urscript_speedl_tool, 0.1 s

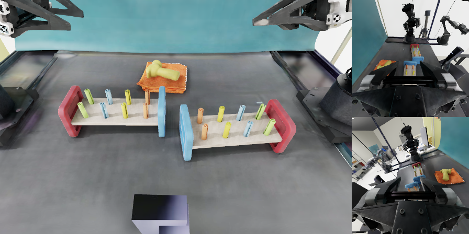R 164 125 379, -98 19 -8, -1 36 93, 62. L -186 129 385, 97 24 2, 4 -6 -100, 66. Camera 398, 1 70 72, 100 -2 0

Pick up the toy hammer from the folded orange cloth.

speedl(in_tool([-0.041, 0.099, 0.095, -0.44, -0.54, -0.03]), a=5) # right
rq_move(22) # right
speedl(in_tool([0.000, 0.000, 0.000, 0.00, 0.00, 0.00]), a=5) # left
rq_move(0) # left
